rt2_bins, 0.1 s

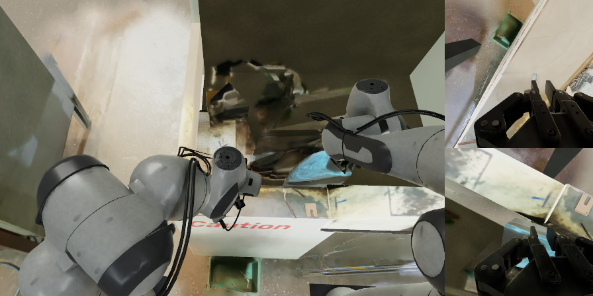R 413 -333 367, -20 -13 -97, -46 88 -2, 21. L 333 29 268, 4 -4 -100, 84 54 1, 18. Camera -6 34 1321, 44 3 -90, 5 -100 -1

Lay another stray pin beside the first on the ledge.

0 128 128 128 128 128 128 192 148 130 134 129 128 149 201
